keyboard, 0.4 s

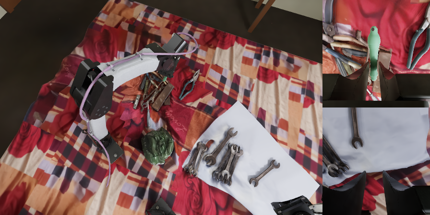R 420 610 -183, 34 91 23, 55 1 -84, 32. L 33 657 383, 19 88 44, 90 2 -44, 18. Camera 756, 0 95 30, 100 0 0

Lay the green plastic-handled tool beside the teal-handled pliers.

L> d60 f19 w76 i1 e4 l1 x18
